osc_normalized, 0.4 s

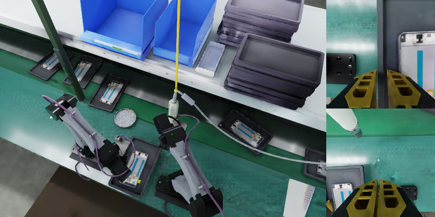R 128 -154 175, 37 0 -93, 1 -100 0, 0. L 4 54 76, 38 2 -92, 4 -100 -1, 14. Camera -320 -292 1152, 51 22 -83, 40 -92 0

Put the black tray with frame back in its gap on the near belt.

[0.000, 0.000, 0.000, 0.000, 0.000, 0.000, 0.97, 0.084, 0.004, 0.007, 0.000, 0.000, -0.003, 1.00]
